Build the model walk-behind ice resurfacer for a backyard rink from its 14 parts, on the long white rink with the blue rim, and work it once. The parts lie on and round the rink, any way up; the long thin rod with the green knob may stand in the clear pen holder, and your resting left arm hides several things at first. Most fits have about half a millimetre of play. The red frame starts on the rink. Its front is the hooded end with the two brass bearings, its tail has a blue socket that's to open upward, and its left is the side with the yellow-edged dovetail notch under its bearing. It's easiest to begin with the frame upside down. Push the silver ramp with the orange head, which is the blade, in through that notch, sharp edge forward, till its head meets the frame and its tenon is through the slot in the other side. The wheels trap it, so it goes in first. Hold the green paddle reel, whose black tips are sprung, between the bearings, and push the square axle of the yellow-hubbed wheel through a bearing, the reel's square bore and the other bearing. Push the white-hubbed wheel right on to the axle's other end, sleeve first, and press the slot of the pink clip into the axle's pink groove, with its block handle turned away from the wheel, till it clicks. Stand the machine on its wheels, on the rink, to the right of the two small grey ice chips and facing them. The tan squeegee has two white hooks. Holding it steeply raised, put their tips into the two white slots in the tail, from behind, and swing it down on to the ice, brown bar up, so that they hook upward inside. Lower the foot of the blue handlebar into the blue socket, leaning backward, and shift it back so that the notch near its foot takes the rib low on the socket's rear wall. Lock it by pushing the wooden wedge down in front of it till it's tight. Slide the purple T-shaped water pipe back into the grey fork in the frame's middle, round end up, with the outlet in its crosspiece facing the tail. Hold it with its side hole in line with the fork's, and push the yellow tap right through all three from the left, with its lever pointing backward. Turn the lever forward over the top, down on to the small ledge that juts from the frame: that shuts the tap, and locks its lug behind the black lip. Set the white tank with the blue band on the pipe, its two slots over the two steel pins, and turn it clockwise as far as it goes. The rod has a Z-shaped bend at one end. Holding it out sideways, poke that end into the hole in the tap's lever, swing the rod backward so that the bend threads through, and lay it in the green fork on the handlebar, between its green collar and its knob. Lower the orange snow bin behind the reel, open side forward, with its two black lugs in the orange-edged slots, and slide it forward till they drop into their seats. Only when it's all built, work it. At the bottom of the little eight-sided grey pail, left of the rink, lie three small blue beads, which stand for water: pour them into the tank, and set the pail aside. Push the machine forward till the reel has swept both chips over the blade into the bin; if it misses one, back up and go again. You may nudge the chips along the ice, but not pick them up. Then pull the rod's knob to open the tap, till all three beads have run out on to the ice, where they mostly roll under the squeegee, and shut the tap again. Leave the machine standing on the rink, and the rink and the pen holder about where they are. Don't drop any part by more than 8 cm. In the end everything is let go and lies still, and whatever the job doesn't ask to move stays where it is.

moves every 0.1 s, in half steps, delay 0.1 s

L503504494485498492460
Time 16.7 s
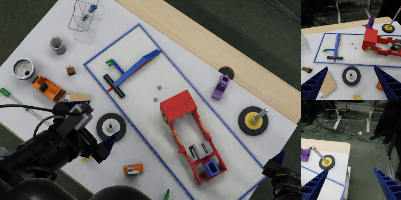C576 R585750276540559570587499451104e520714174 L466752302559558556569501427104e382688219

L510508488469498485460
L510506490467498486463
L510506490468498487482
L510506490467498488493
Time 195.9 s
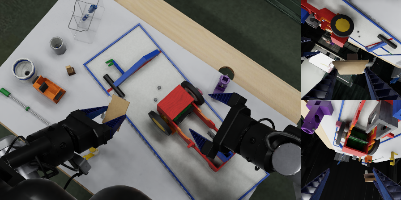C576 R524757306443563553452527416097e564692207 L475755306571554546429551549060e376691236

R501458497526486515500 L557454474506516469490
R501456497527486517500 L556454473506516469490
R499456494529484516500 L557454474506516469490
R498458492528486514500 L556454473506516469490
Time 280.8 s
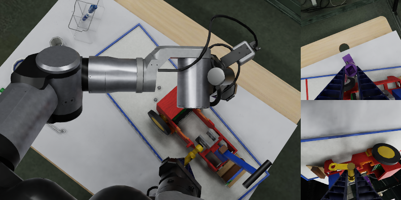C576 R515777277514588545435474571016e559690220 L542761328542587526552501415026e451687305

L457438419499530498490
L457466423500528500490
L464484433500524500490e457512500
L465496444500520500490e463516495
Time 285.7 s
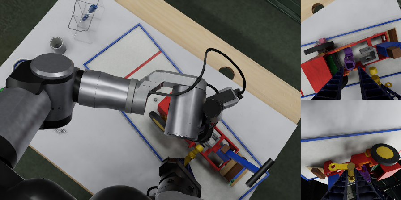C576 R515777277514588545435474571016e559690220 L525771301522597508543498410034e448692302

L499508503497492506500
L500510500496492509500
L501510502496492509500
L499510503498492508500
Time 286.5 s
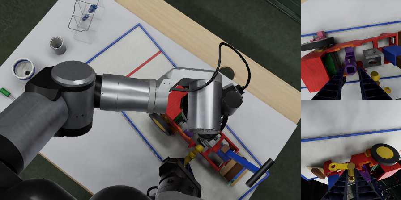C576 R515777277514588545435474571016e559690220 L525775301509599505553499415030e458691298

L500498500500500500474
L500498500500500500474
L500498500500500500474
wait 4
L502498499
L504494498
L504492498500498500490
L505492497
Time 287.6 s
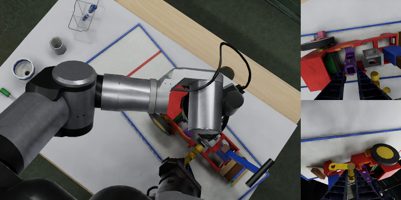C576 R515777277514588545435474571016e559690220 L525774302508599505553500415027e458690298

L505492497
L506492494
L506492494497498499490
L506492494
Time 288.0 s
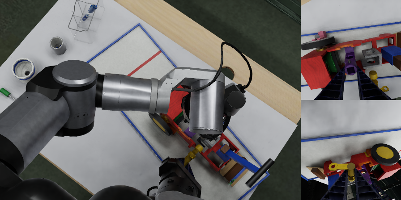C576 R515777277514588545435474571016e559690220 L525773301508600505554500416027e459690298

L507496496
L508498494e507488505
L508500494e507488505
L506500499
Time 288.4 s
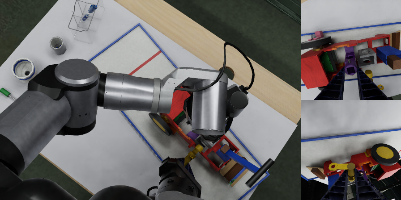C576 R515777277514588545435474571016e559690220 L527772300509600504554498416027e460689299

L505502497
L508500494
L506500494
L505500493
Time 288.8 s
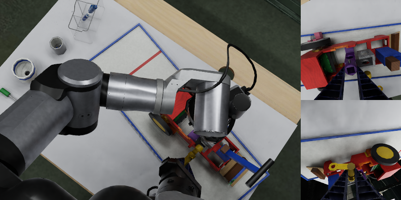C576 R515777277514588545435474571016e559690220 L528772299509600504554499416027e461688298

L501500493
L499500494
L501500493
L501502493e505492504
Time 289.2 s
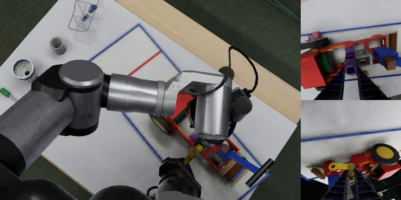C576 R515777277514588545435474571016e559690220 L528772298509600504555499416027e461688298

L504502491e506490503
L506500494
L507500496
L508500494
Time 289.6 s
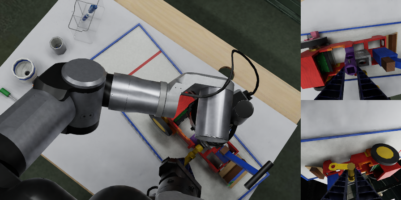C576 R515777277514588545435474571016e559690220 L529772296508600504554499416027e462687298

L508500494
L508500494
L505500497
hold
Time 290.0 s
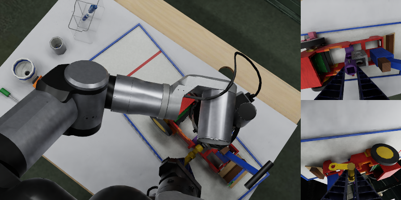C576 R515777277514588545435474571016e559690220 L530772295509600504554499416027e463687297

hold
hold
L504500498
L504500495502502499490
L509500491
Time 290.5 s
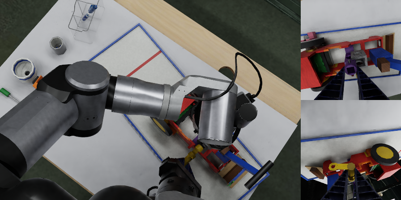C576 R515777277514588545435474571016e559690220 L530772295509600504554499416027e464687297

L511500487
L507500492
L504500495
L508500494
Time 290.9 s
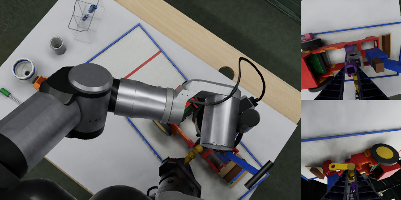C576 R515777277514588545435474571016e559690220 L532772293509599505554499416027e465687296

L509500491e512488501
L508500494e511486503
L506500494
L506500494
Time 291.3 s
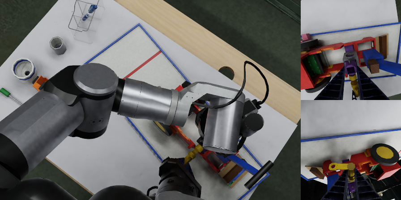C576 R515777277514588545435474571016e559690220 L533772291509599505554499416027e467685296

L504500495
hold
hold
hold
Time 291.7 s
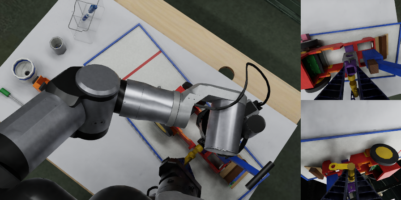C576 R515777277514588545435474571016e559690220 L534772291509599505554499416027e468685295

R504506498
R505512497499502498490
R507514496
R506514494
R506512494
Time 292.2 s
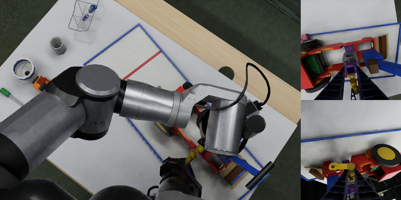C576 R516778277515588545435474572016e558691220 L534772291509599505554499416027e468685295

R504510495
R504510500
R503508501
R501504497
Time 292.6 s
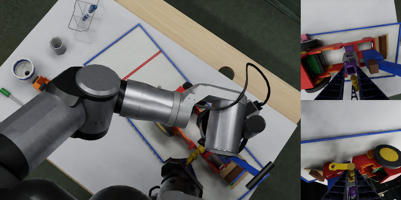C576 R517780278515588545435474572016e558691220 L534772291509599505554499416027e468685295

R498502496
R498502496
R498502496
R498502496
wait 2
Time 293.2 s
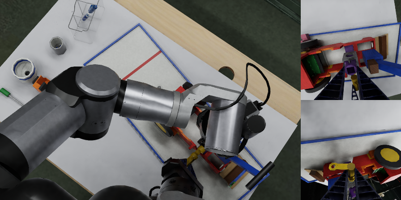C576 R517781277515588545435475572016e558691220 L534772291509599505554499416027e468685295

hold
R504500503499498498490
R509500504
R514500509
R515500510
R513498511
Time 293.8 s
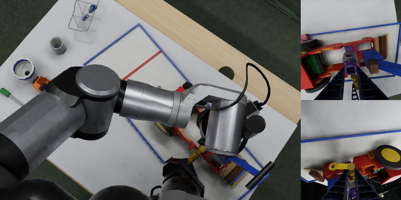C576 R518781278515588544434475571016e559691220 L534772291509599505554499416027e468685295

R514498513
R514498513
R513498511
R513498511
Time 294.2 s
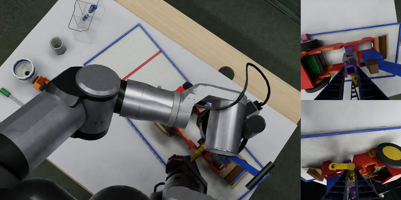C576 R520781279515588544434475571016e559690220 L534772291509599505554499416027e468685295

R516498514
R517498516
R517498516
R514498513
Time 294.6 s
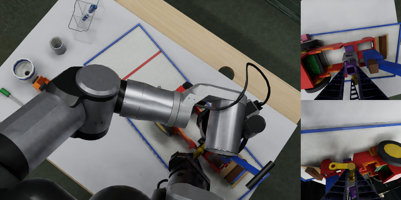C576 R522781281515588545434475571016e560689220 L534772291509599505554499416027e468685295

R513498511
R513498511e502486512
R514498513e503486514
R514498513
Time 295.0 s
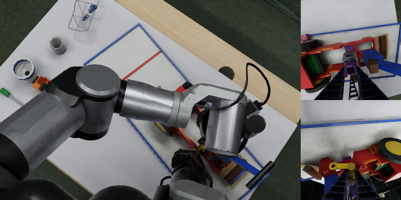C576 R524781283515588544435475571016e561687221 L534772291509599505554499416027e468685295

R513498511
R513498511
R513498511
R509498509
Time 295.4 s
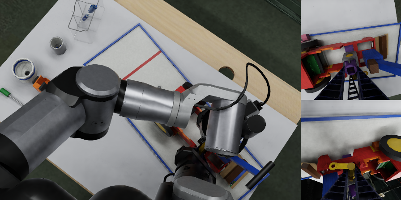C576 R526781284515588544434475571016e561686222 L534772291509599505554499416027e468685295

R507498505
R505498504
R505498504
R505498504
R505498504
R505498504
R505498504
R505498504
R504498503
hold
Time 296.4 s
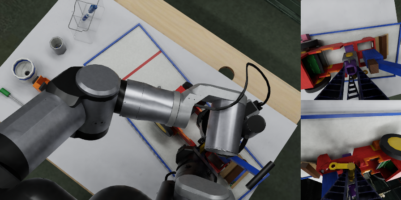C576 R526781285515588544434475571016e561685222 L534772291509599505554499416027e468685295

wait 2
R499498498497500499490
R494498494496500500490
R496500497
R498500501
R500500504
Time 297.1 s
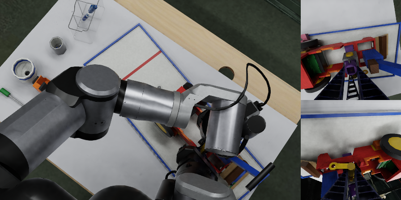C576 R527781285515589543435477572016e561685223 L534772290509599505554499416027e468685295

R500500504e501490511
Re500490509
hold
hold
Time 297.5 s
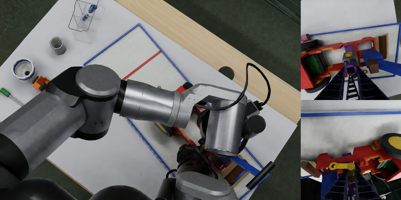C576 R527781285515589543435477572016e562684224 L534772291509599505554499416027e468685295

hold
R500500500500500500514 L500500500498500501514
R500500500500500500505 L500500500498500501507
hold
R496502497
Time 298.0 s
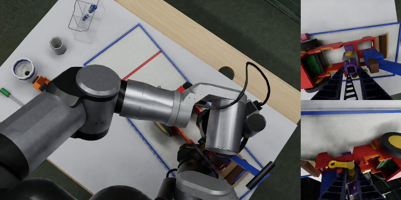C576 R527780286515589543434477572022e562684224 L534772290509600504554499416034e468685295

R496502497
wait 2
R488488477502500504500 L495470496499498498500
R477474458506500506500 L489442492497496499500
R471470445506498508500 L489428492496496497500
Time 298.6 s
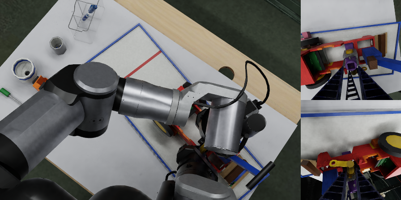C576 R526778284514588545435474572021e563684223 L533769290508600504555498417034e467684297

R481484465503498505500 L496458493
R478502459511500512511e513528439 L484464488492486498540
R471506445524502519511e516546398 L465454480485472497540
R474514443510502515506 L476468490489484497530
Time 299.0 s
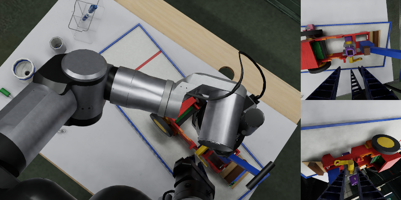C576 R522775277508584554437463568028e566686214 L530758288510600500563494422057e463682302

R482512462511500517500 L477478492489484497510
R490506476525500521500 L468472492486472499500
R497518461521500523500e503520390 L462474500484468500500
R500518470521502523500e495520392 L463480504483468498500
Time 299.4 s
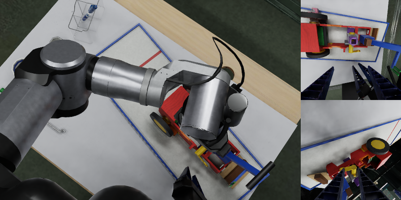C576 R518776270497575566443445561031e568690197 L524752287512599492575486436077e454683306

R507514478524504524500 L462488514485468497500e440500523
R506514481525502521500 L464492517486468499500e441498520
R514516484525502521500 L462496522486466499500
R515518485523502522500 L460500523486466499500
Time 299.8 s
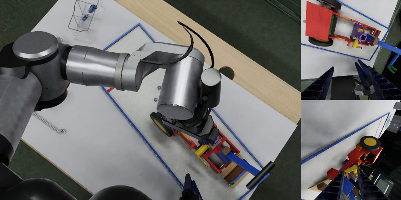C576 R518777267486559580456424548031e566694180 L516749290516597484588479458077e442684310

R526520498522502520500 L456506528487466500500
R528516510524502519500 L455508531487466500500
R543514529522502516500 L456510532488468502500
R549514542521500514500 L458510532488470502500
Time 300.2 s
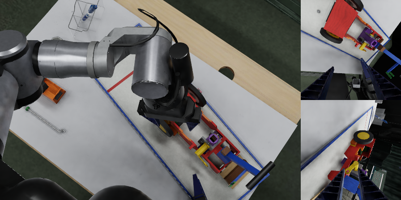C576 R523779269479540589472410534031e562697178 L508750296521596479596476484077e429685311

R544508540516500509500 L467508522491478500500
R522508516505498502500 L458510527492474502500
R504504500 L449512532490468503500
L439516539490466503500
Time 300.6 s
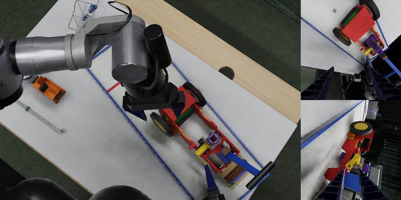C576 R529780275477531592477406526031e559700185 L500752302524594477597477505077e419685311

L439514535490468503500
Re495504491 L459510522492478502500
Re495504491 L459508522494478501500e462504484
R504504498 L445510529493472504500
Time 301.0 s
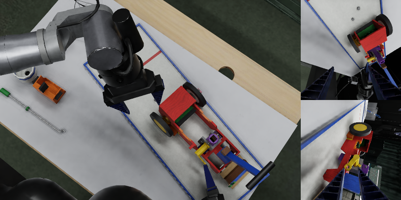C576 R529780275476530592477406525031e559701185 L490754309528593476594479526077e408684309

L450512525496478505500
L452510521495478503500
L441510525493474504500
L445512525495478503500
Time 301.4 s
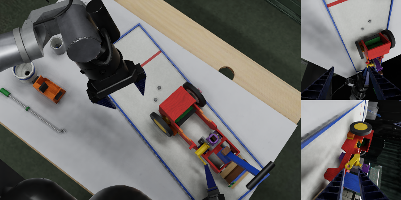C576 R529780275476530592477406525031e559701184 L479756314530593477589482543077e399683305

L446510522495476503500
L437510522494474506500
L437510522496476505500
L440510523496476505500
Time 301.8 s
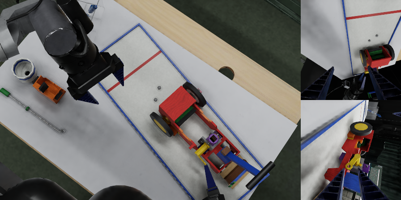C576 R529780274476531592477406525031e559701184 L467758319531593479580486558077e390680302

L433510522496474505500
L434510521496476505500
L432512521497476506500
L433510522497474506500
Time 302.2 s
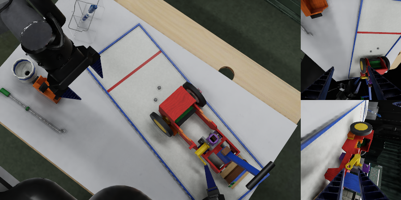C576 R529781274476531592477406525031e559701184 L455760323532593481569491572077e383676298

L429510520496476505500e472492474
L430510521496476505500e474494473
L429512520497474506500
L430512521498474505500
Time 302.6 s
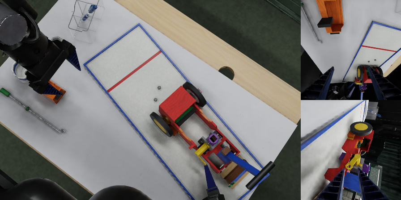C576 R529781274476531592477406525031e559701184 L441762328532593485555495583077e378674293

L456506512497486504500
L456508512498486505500
L442510519498480505500
L427516521498474505500
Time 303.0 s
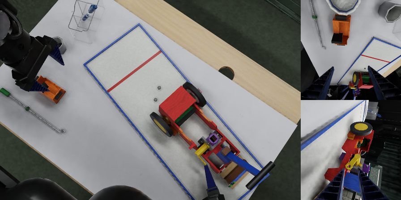C576 R529781274476531592477406525031e559701184 L431764331531594488544497590077e375672291

L456510515500484504500
L457512514498486505500
L444516523498480505500
L436518525500476504500
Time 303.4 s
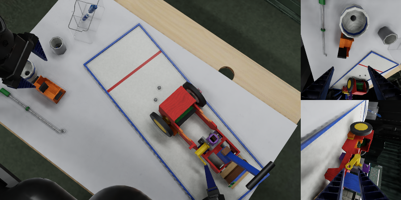C576 R529781274476531592477406525031e559701184 L420766335530595491531499595077e373671289

L457514514500484504500
L468514512500488504500
L470514516499488503500
L471514513499490503500
